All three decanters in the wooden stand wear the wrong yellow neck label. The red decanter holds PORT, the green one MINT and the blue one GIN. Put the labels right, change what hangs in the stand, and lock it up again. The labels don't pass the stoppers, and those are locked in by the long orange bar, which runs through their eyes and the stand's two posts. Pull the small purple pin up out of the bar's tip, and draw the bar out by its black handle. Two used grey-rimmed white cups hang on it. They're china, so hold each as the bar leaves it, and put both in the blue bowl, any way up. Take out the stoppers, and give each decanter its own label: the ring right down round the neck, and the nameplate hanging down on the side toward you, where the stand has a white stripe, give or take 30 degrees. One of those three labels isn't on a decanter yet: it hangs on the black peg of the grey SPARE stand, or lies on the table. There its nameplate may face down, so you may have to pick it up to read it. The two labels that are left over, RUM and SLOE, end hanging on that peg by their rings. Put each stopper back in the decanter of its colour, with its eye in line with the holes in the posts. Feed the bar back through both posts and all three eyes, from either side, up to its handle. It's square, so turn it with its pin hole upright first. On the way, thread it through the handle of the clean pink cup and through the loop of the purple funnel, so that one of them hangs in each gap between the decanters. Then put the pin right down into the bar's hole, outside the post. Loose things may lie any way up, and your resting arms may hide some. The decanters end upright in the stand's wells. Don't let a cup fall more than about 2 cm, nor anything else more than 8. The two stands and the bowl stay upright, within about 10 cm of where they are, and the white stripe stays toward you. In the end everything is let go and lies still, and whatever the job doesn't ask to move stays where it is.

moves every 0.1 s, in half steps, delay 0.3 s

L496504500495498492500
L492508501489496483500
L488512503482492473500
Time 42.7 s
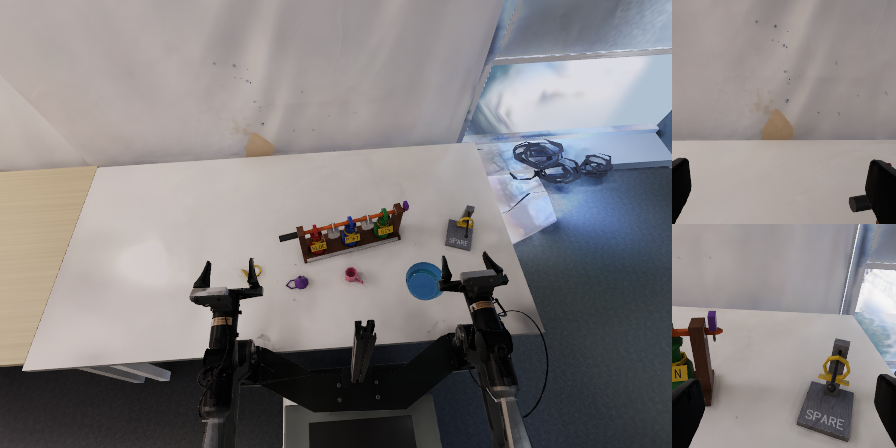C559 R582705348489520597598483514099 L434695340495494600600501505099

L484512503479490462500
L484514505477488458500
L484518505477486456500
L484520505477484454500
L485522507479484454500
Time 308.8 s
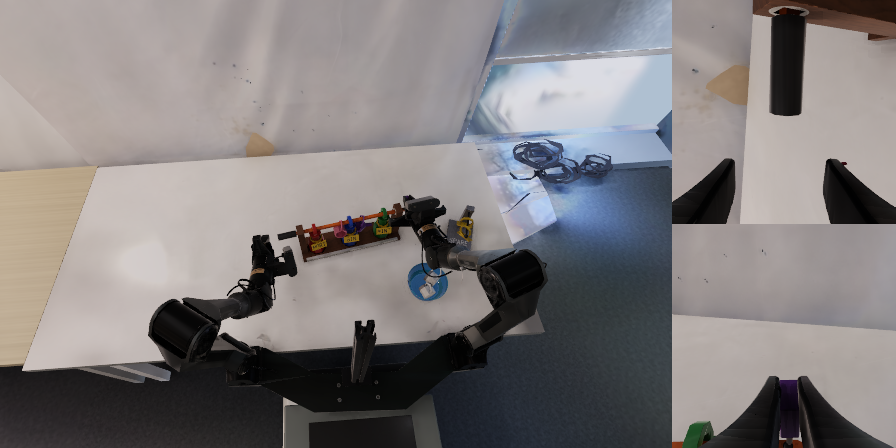C559 R551711399471528591594492533010 L445726368498544590513589457050

R498492506
R498492504
R498492504
R498492504
R498492504
R500494504
R500496502
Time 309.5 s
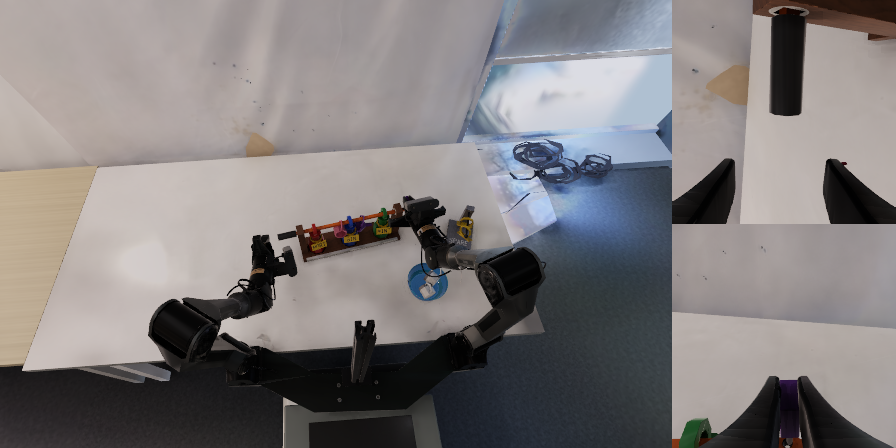C559 R551712399471528591594491533010 L445726368498544590513589457050

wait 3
R500502500
R500506498
R500508498
R500514498
R502516496
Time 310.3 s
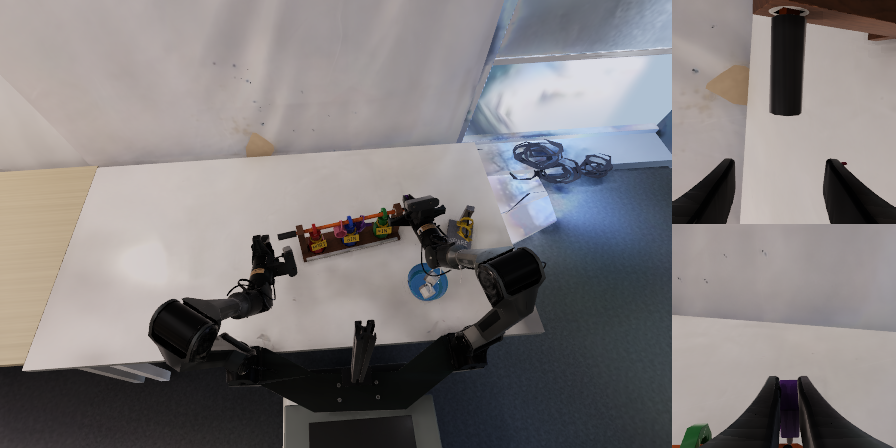C559 R551711400471527592594491533010 L445726368498544590513589457050

R502518496
R502518494
R502520494
R503522492
R503524492
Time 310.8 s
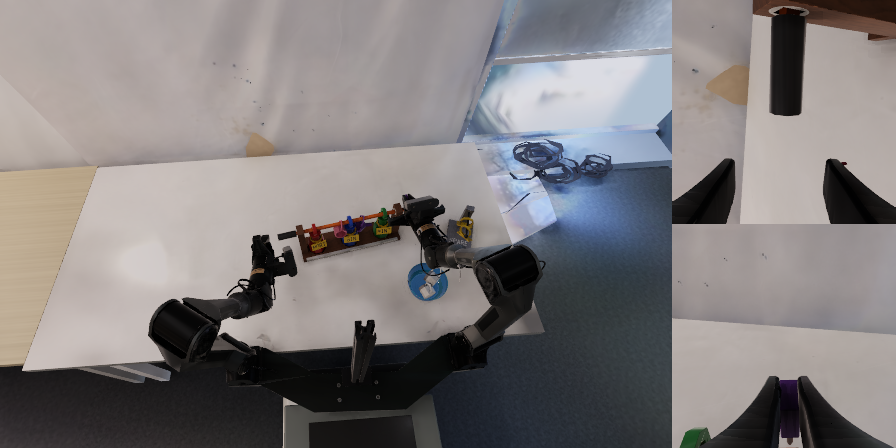C559 R551711400470526592594491533010 L445726368498544590513589457050

R502526494
R500526494
R500530494
R501532492
R501530492
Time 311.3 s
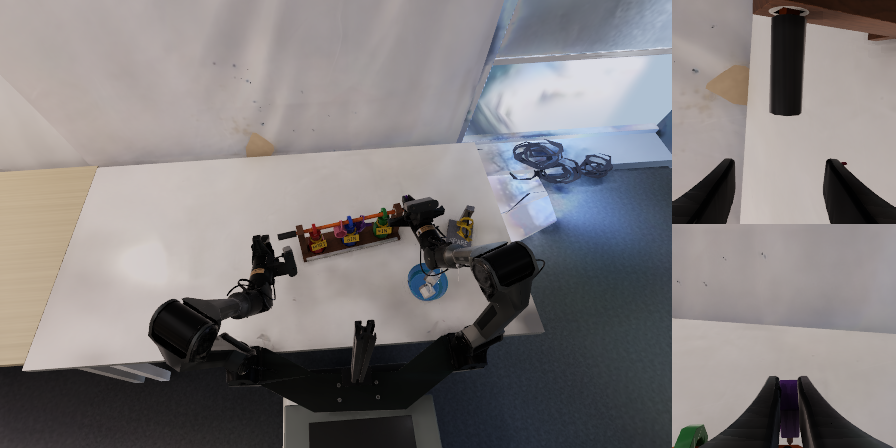C559 R551713400471525592594491532010 L445726368498544590513589457050

R501528492
R501522492
R501518492
R501514490
R501514490
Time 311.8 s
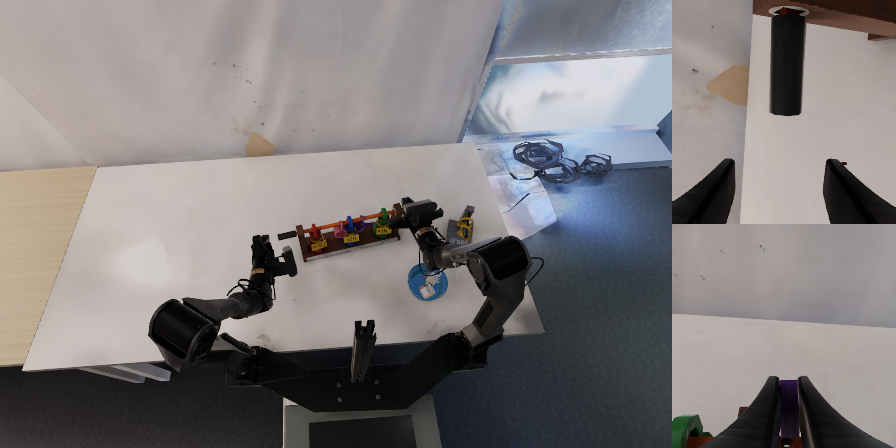C559 R551716401471525592594491532010 L445726368498544590513589457050

R501514492
R501512492
R501512492
R501512492
R503512492
R500500500500500500491
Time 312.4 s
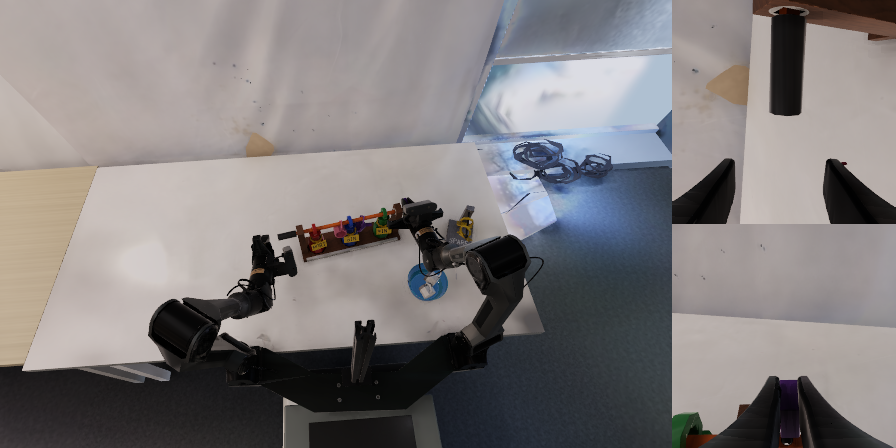C559 R551716401471525592594491532010 L445726368498544590513589457050

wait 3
R500504498
R502508498496500500491
R502510496
R502512496494500500491
R500512496
R500512496
R500512496
R500512494
R500510496
R500510496
R500510496
R500510496
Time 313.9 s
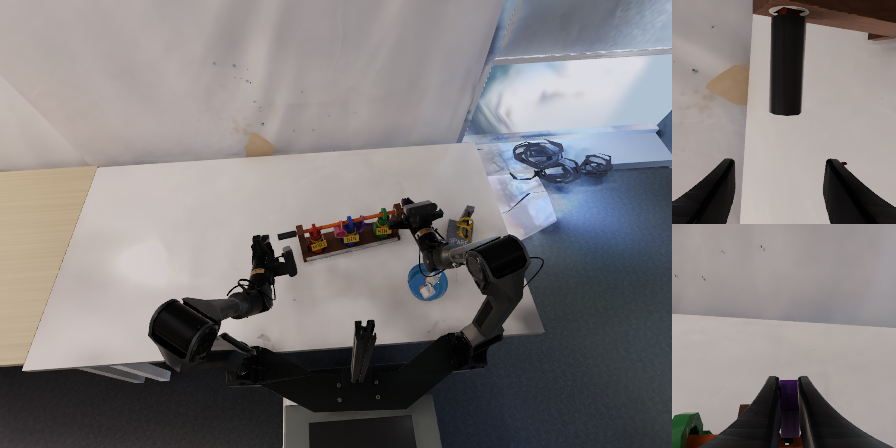C559 R551717400471525592594492532010 L445726368498544590513589457050

R500502496
R500496496
R500484496
R500474498
R500466500
R500456504
R500452506506502500491
R499448510510502501491
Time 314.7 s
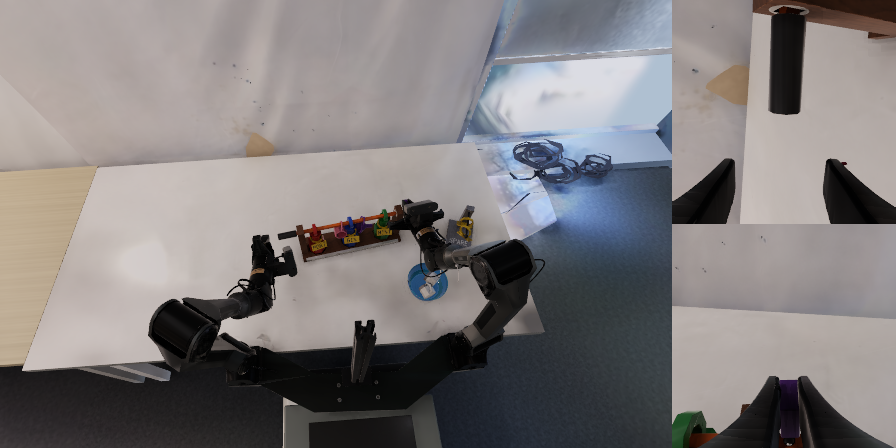C559 R551716399470530591594493533010 L445727368498544590513589457050

R502454500512502503491
R505462488510502503491
R508472473510502503491
R513484461508502501491
R513490461508502501491
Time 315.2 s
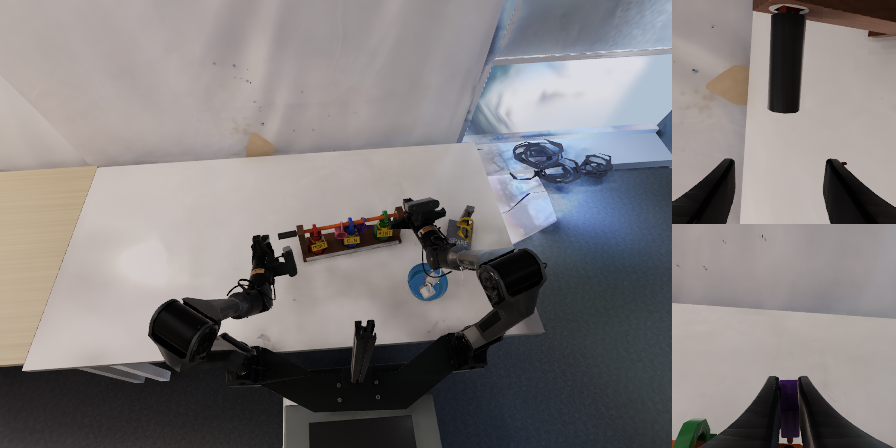C559 R551713398470531590594492533010 L445727368498544590513589457050

R513488467512502503491
R507476485514502503491
R504478496516502505491
R502482504516502505491
R499488508516502505491
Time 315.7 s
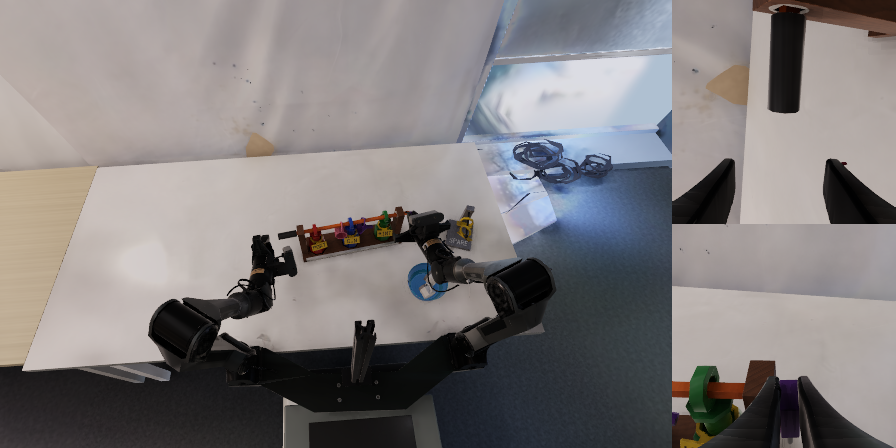C559 R554717388471534589594492534010 L445727368498544590513589457050

R497490508514502505491
R495488510512502503491
R495486512512500503491
R495488514512500503491
R497490514512502505491
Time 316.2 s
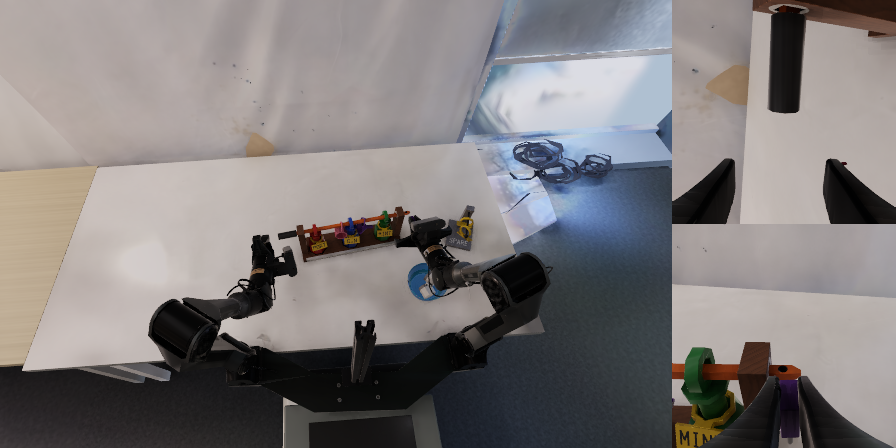C559 R555719386471533590594492533010 L445727368498544590513589457050

R495484512512500505491
R495478512514500505491
R495474514514500503491
R495474514512500503491
R495474514512500503491
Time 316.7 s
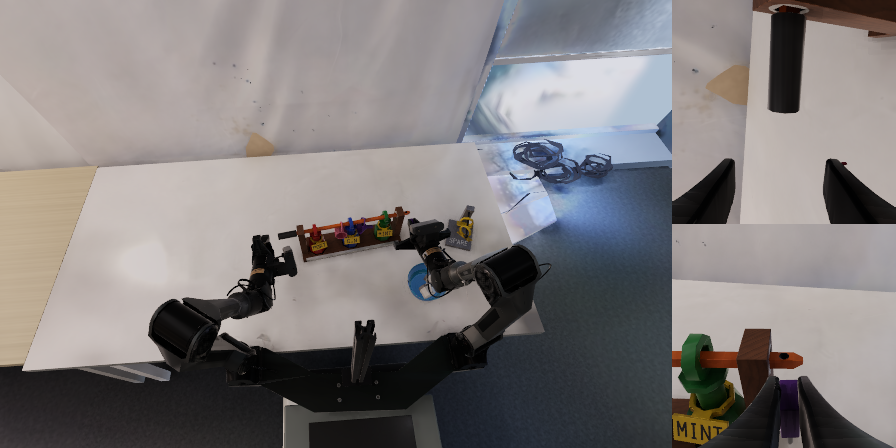C559 R555722386471533590594492533010 L445727368498544590513589457050

R495474514512500503491
R495476512510500503491
R495480510508500503491
R497488508
R498492504
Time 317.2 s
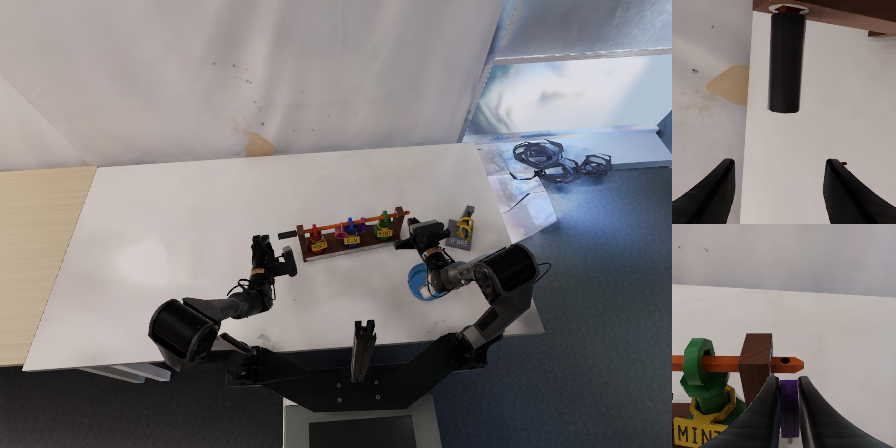C559 R555721386471531591594492533010 L445727368498544590513589457050

R498496502
hold
hold
hold
R500488504
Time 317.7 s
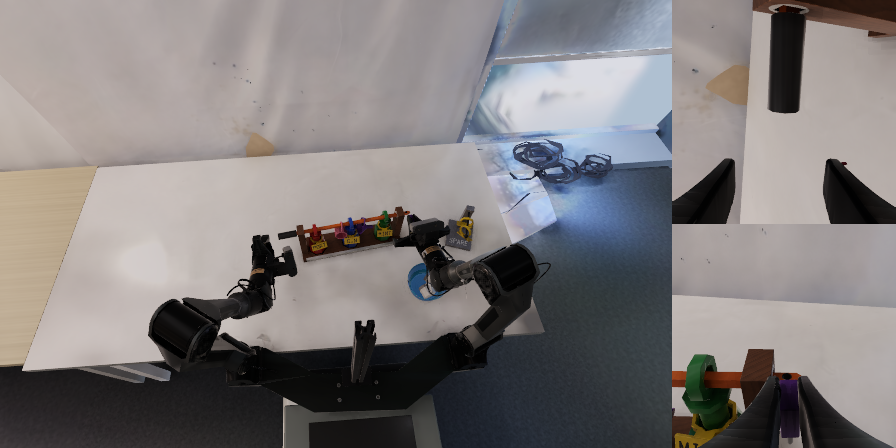C559 R554719387471528592594492533010 L445727368498544590513589457050

R499476510
R497460514
R499450518
R500456524496502500491
R500464530
R500482526
R500492522
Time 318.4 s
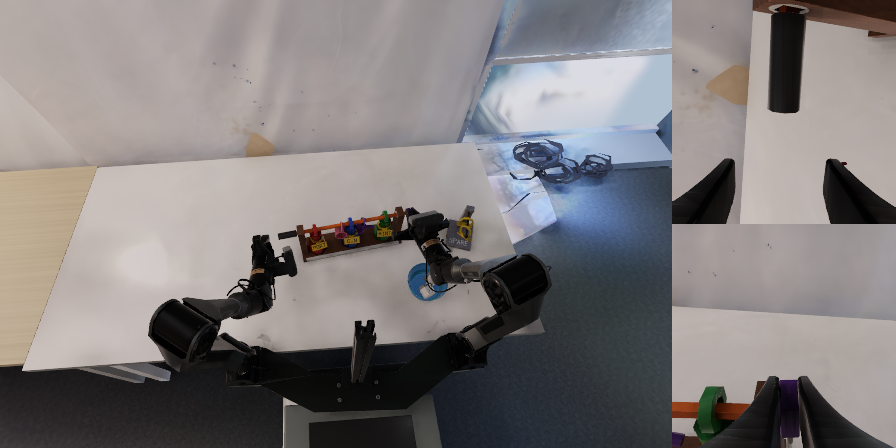C559 R552712390469526591594492534010 L445727368498544590513589457050

R501498518
R503502514
R503510508
R504514504
R504518500
